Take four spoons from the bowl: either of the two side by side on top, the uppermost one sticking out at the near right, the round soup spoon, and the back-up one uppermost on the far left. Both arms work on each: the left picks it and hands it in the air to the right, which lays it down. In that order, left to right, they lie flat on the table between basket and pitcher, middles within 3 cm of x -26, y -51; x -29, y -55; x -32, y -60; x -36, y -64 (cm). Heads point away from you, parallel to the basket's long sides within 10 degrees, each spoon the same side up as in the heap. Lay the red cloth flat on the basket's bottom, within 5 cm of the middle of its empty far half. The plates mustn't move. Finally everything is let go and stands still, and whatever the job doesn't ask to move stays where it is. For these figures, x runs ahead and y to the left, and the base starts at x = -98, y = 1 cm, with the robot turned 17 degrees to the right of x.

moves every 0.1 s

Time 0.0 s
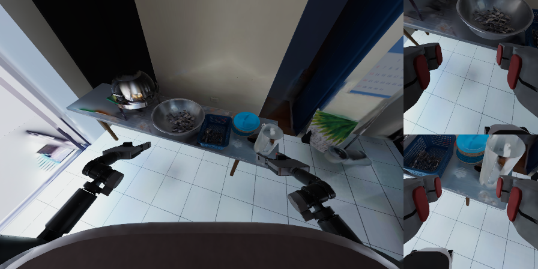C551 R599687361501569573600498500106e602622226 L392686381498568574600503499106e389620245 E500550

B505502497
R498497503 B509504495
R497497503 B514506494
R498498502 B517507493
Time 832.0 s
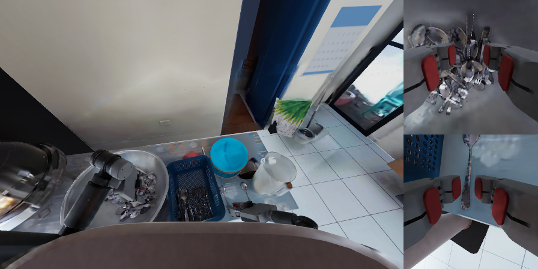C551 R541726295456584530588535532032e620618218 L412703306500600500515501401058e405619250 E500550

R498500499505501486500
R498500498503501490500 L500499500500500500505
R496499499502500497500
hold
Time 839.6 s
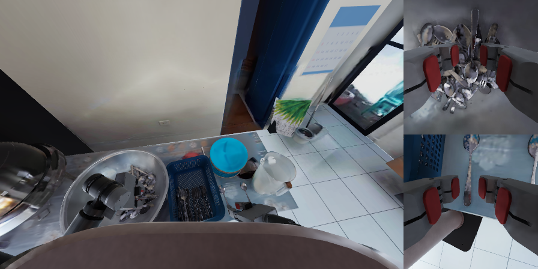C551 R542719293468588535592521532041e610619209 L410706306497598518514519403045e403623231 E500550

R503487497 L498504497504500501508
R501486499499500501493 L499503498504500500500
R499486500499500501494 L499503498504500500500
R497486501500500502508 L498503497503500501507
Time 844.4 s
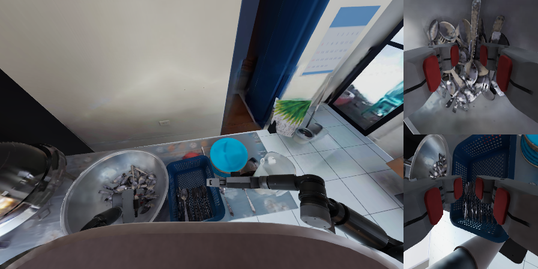C551 R508672312433569526574564522031e619617245 L408712304494590544513544411049e398618202 E500550

R490495504500500503500 L500500500500500500505
R492496503499501502505
R493496504
R494497503499500501500
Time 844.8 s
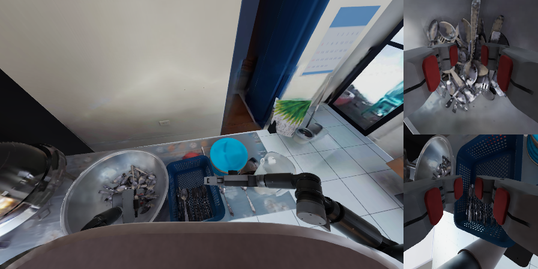C551 R505671314431568526573566520029e617618245 L408712304493590543513544411050e398618202 E500550

R494497503499500502507 L500499500500500500505
R495497503e490504497
R495497502e488505496
R495496502500500502506 L500499500500500500505
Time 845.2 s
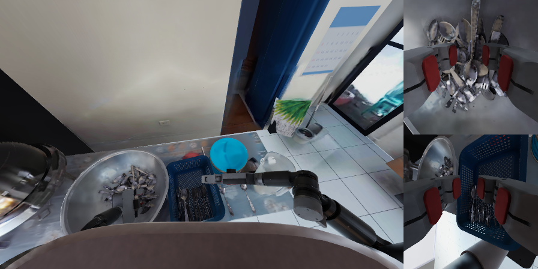C551 R502669315430566525571568520036e613619245 L408712304493590543513544411050e398618202 E500550

R496497502
R497499502
R497498501
R497498501499500501500
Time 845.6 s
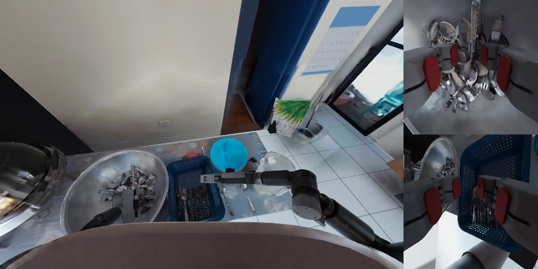C551 R501669315429566525570568520035e612619246 L408712304493590543513544411048e398618202 E500550

R497498501e493503497
R498498502e492503496 L500500500500500500505
R497498501500501501506
R498499501
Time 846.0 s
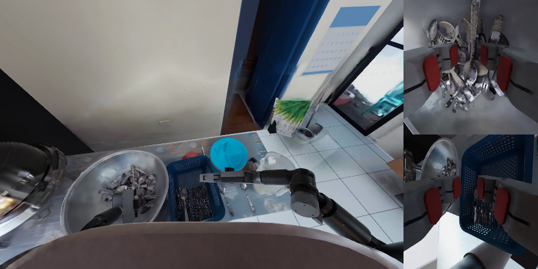C551 R500669316429565525570569519035e610620245 L408712304493590543513544411047e398618202 E500550

R498499500 L500499500500500500506
R498498501500500501505
R498498501
R498499501 L500499500500500500507
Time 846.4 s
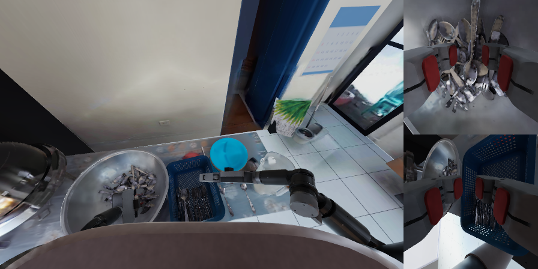C551 R499668316428565525569570519032e610620245 L408712304493590543513544411051e398618202 E500550

R498499501
R498498501
R498498501 L500500500500500500506
R498499501
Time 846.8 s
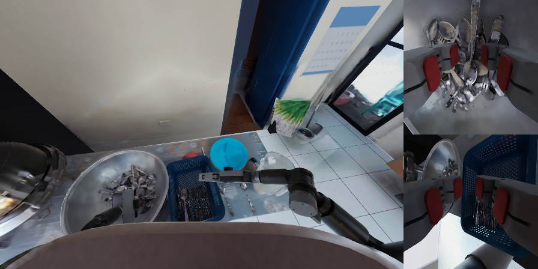C551 R499668317428564525569570519033e609620246 L408712304493590543513544411048e398618202 E500550

R499499500500500501507
L500499500500500500506
hold
hold
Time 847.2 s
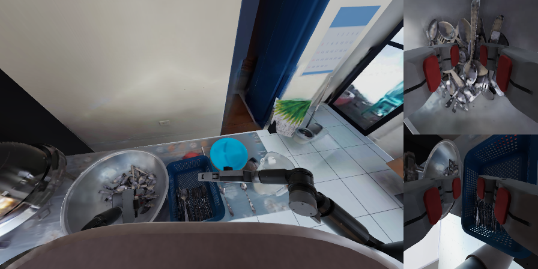C551 R498668317427564525569570519037e609620246 L408712304493590543513544411049e398618202 E500550

L500499500500500500508
hold
hold
L500500500500500500508
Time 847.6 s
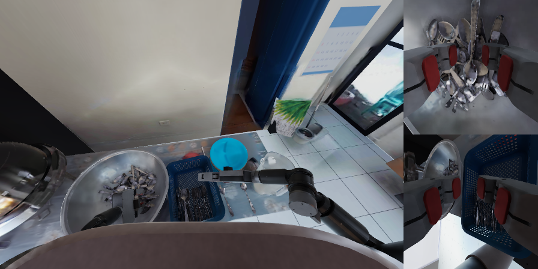C551 R498668317427564525569570519035e609620246 L408712304493590543513544411052e398618202 E500550

hold
hold
R500499500500500500507 L500499500500500500508
hold
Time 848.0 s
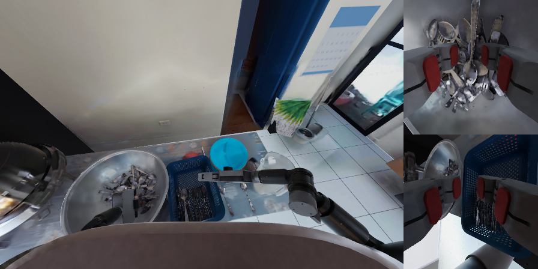C551 R498668317427564525569570519033e609620246 L408712304493590543513544411047e398618202 E500550

hold
R500500500500500500505 L500500500500500500507
hold
hold
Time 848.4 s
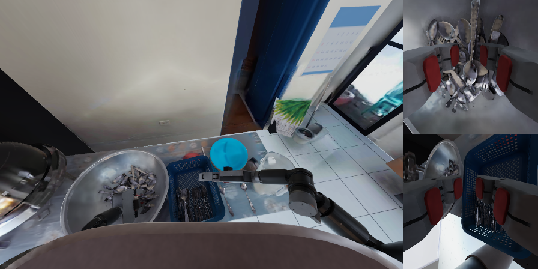C551 R498668317427564525568570519030e609620245 L408712304493590543513544411045e398618202 E500550

L500499500500500500508
hold
hold
L500499500500500500508
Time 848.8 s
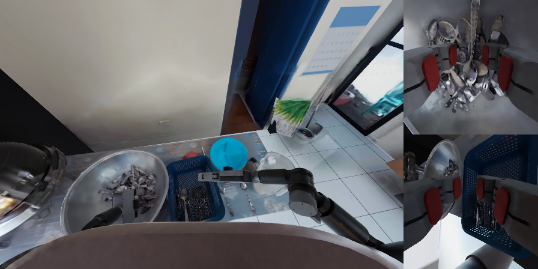C551 R498668317427564525568570519035e609620245 L408712304493590543513544411052e398618202 E500550

hold
hold
L500499500500500500508
R500499500500500500505
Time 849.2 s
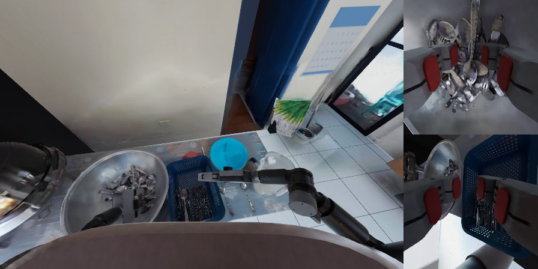C551 R498668317427564525568570519037e609620245 L408712304493590543513544411048e398618202 E500550

hold
L500500500500500500508
hold
hold
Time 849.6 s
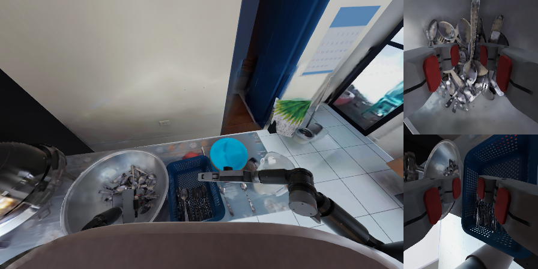C551 R498668317427564525568570519035e609620245 L408712304493590543513544411049e398618202 E500550

L500499500500500500508
hold
R500499500500500500506
L500500500500500500508
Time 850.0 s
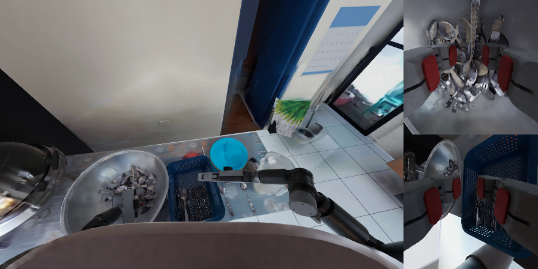C551 R498668317427564525568570519033e609620245 L408712304493590543513544411052e398618202 E500550

hold
hold
L500499500500500500507
hold
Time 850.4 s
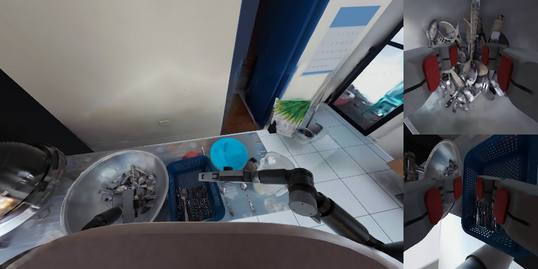C551 R498668317427564525568570519031e609620245 L408712304493590543513544411051e398618202 E500550

hold
L500499500500500500507
hold
hold
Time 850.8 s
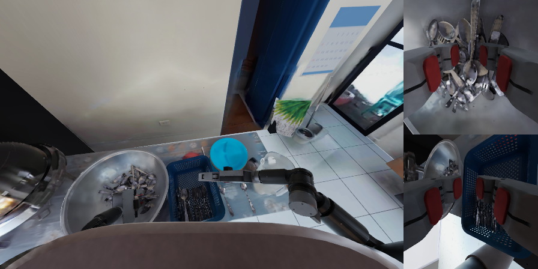C551 R498668317427564525568570519034e609620245 L408712304493590543513544411049e398618202 E500550

R500499500500500500505 L500500500500500500509
hold
hold
R500500500500500500505 L500499500500500500506
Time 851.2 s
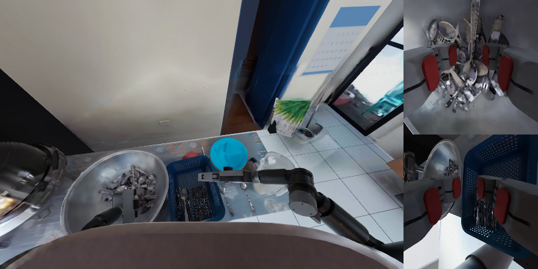C551 R498668317427564525569570519036e609620245 L408712304493590543513544411052e398618202 E500550

hold
hold
L500499500500500500508
hold
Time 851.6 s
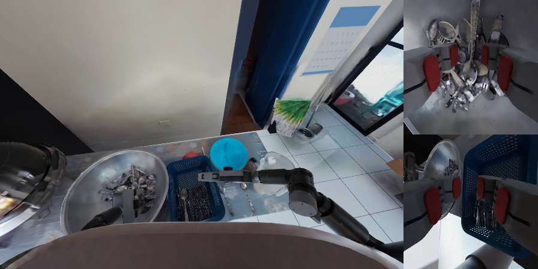C551 R498668317427564525569570519034e609620245 L408712304493590543513544411047e398618202 E500550

hold
L500500500500500500509
R500499500500500500505
hold
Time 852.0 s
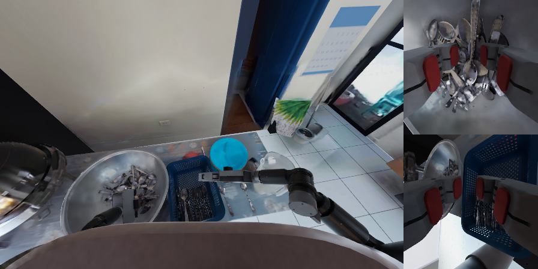C551 R498668317427564525569570519032e609620245 L408712304493590543513544411047e398618202 E500550

L500499500500500500507
R500500500500500500507
hold
L500499500500500500506
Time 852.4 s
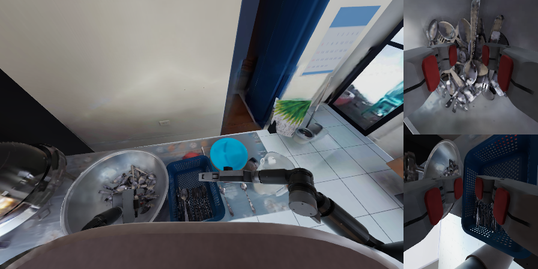C551 R498668317427564525568570519029e609620245 L408712304493590543513544411053e398618202 E500550

R500499500500500500507
hold
L500500500500500500508
R500499500500500500506
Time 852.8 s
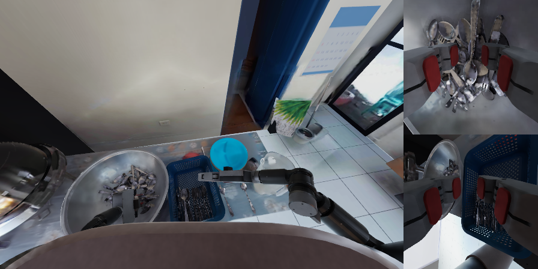C551 R498668317427564525568570519036e609620245 L408712304493590543513544411047e398618202 E500550

hold
L500499500500500500508
hold
hold
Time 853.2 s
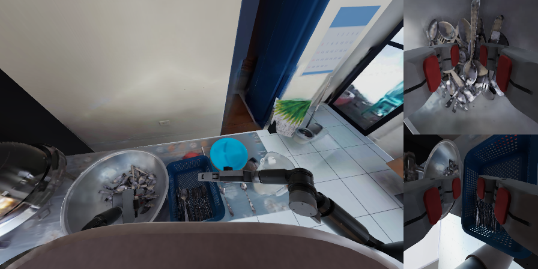C551 R498668317427564525568570519035e609620246 L408712304493590543513544411049e398618202 E500550

L500499500500500500507
hold
R500500500499500500505
L500500500500500500505
